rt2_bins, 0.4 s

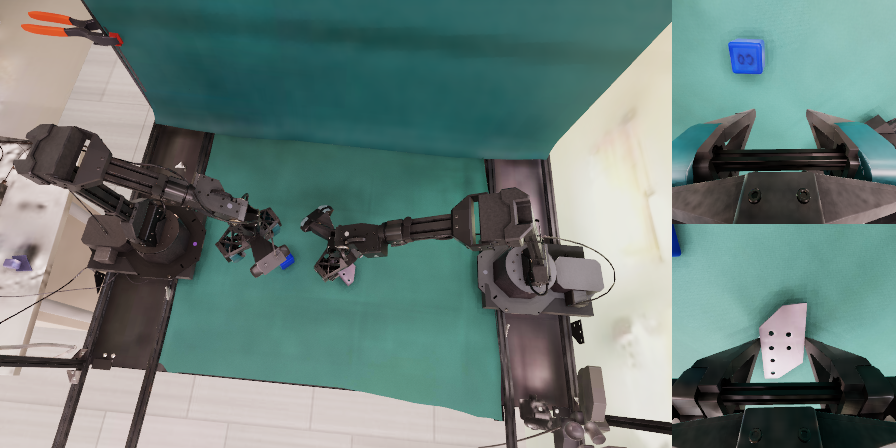R -12 -8 24, 1 -1 -100, 72 -69 1, 51. L -7 214 100, 0 1 -100, -70 72 1, 60. Camera -301 -4 1026, 37 2 -93, 10 -99 2

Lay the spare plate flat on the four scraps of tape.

0 128 128 119 128 128 128 95 128 128 128 128 128 128 1
